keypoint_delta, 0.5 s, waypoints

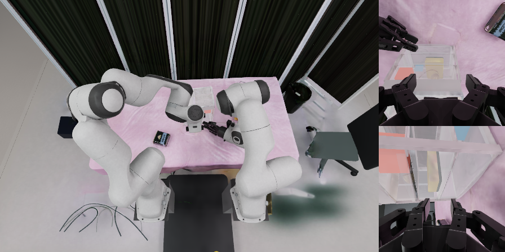R 86 1241 640, -82 22 53, 19 98 -12, 34. L -4 1066 601, -5 90 44, -99 0 -10, 78. Camera 1323, -2 89 45, 100 2 0

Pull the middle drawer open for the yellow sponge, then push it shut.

R507487495500493500501502499 L499494504505502495496502493
